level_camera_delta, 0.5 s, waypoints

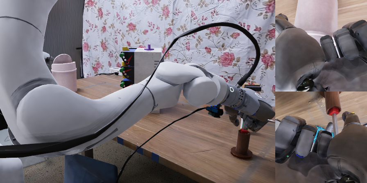R 320 294 661, 13 91 39, -98 6 20, 29, tips -58 -148 230, -55 -185 229, -25 -142 131, -7 -151 124, 12 -154 121. L -463 278 1294, 48 87 -13, 43 -10 90, 92, tips -66 114 227, -69 223 224, -20 145 129, -1 149 124, 18 154 119. Camera 394, 0 28 96, 100 0 0

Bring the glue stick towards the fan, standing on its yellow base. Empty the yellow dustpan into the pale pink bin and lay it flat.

R496494477500501500502m500500500r500500500 L494477508500500500501t500500500i500499500
